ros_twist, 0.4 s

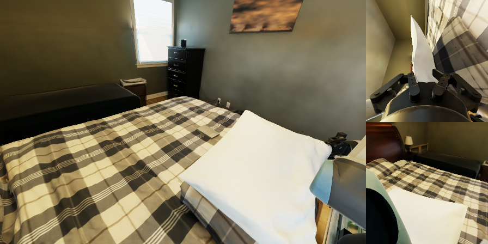R 205 -420 203, 67 73 -12, -11 -7 -99, 39. Camera 261 488 644, 65 -57 -51, -64 -77 5

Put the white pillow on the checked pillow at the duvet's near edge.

twist: {linear: {x: 0.000, y: 0.001, z: -0.014}, angular: {x: -0.01, y: 0.02, z: 0.00}}
gripper: {position: 0.000}
